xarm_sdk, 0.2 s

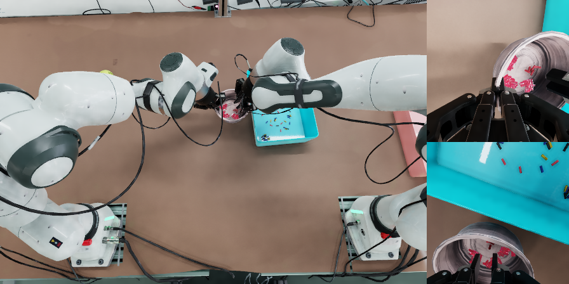R 424 -39 127, -2 34 -94, -92 -37 -11, 20. L 418 47 113, 2 -35 -94, 6 -93 35, 6. Camera -20 55 1069, 30 1 -96, -3 -100 -2
right.set_servo_cartesian([423.9, -38.8, 127.0, -173.3, 18.6, -66.1])
right.set_gripper_position(193)
left.set_servo_cartesian([417.8, 46.8, 112.7, 159.4, 0.1, 3.8])
left.set_gripper_position(56)

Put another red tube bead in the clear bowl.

right.set_servo_cartesian([423.4, -57.5, 155.6, -173.8, 17.3, -65.9])
right.set_gripper_position(200)
left.set_servo_cartesian([417.7, 46.9, 112.7, 159.4, 0.1, 3.8])
left.set_gripper_position(2)
